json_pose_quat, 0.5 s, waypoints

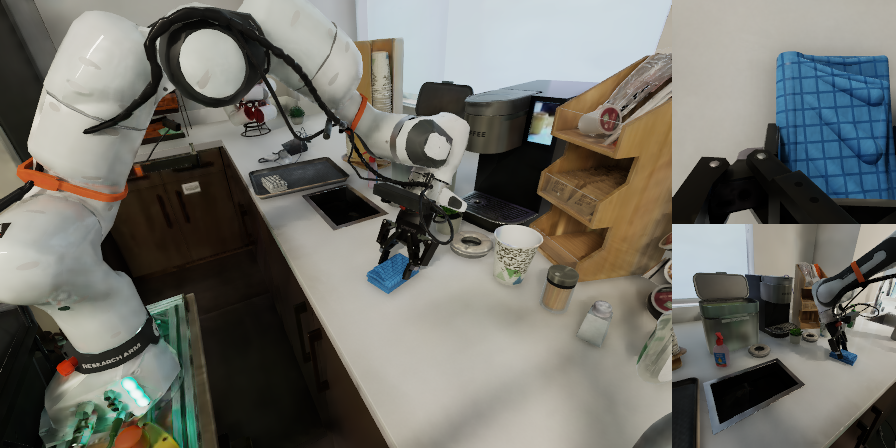R 538 -54 20, -52 -12 -85, -23 97 0, 68. Camera 202 -547 484, 34 80 -49, 90 -43 -9
{"arm": {"position": [0.538, -0.054, 0.020], "rotation": [0.274, 0.111, -0.955, 0.030], "gripper": 0.068}}

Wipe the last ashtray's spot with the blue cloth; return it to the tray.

{"arm": {"position": [0.483, -0.053, 0.020], "rotation": [0.277, 0.109, -0.954, 0.035], "gripper": 0.028}}
